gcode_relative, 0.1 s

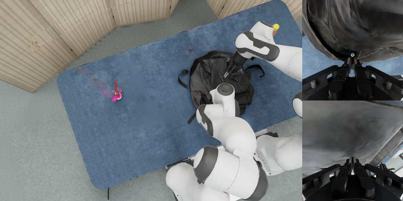R 456 -156 97, -38 48 -79, -92 -29 27, 1. L 250 -45 69, -31 -10 -95, 4 -99 9, 6. Camera 248 360 1383, 15 -5 -99, -31 -95 0

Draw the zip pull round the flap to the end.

T1 G91 G1 X0.0 Y0.0 Z0.0 A0.0 B0.0 C0.0 S0.0
T2 G91 G1 X0.3 Y-3.9 Z-0.1 A0.2 B-0.1 C2.1 S0.1
